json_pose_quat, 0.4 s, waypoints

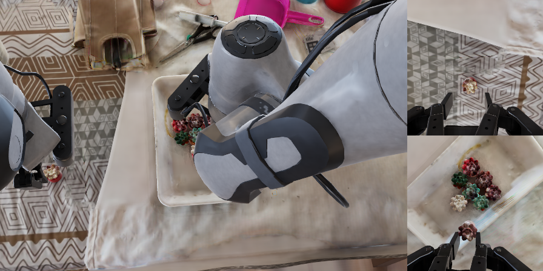R 327 -94 66, 1 0 -100, 75 -66 1, 29. L 324 243 62, -1 0 -100, -100 -3 1, 54. Camera 17 -6 849, 40 -5 -92, -8 -100 2
{"right": {"position": [0.327, -0.094, 0.066], "rotation": [0.002, 0.911, 0.412, 0.003], "gripper": 0.029}, "left": {"position": [0.324, 0.243, 0.062], "rotation": [0.003, 0.719, -0.695, -0.002], "gripper": 0.054}}

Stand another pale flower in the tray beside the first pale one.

{"right": {"position": [0.330, -0.089, 0.042], "rotation": [0.000, 0.898, 0.441, 0.001], "gripper": 0.018}}
